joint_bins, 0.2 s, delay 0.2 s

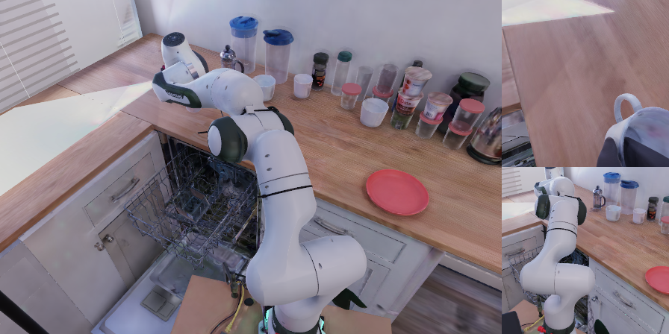R joints 28 53 19 -53 -27 126 45, 705 521 101, 37 15 -92, 74 -65 19, 7. Camera -370 47 871, 69 13 -71, 19 -98 0

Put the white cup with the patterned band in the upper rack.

120 114 133 103 131 137 119 0
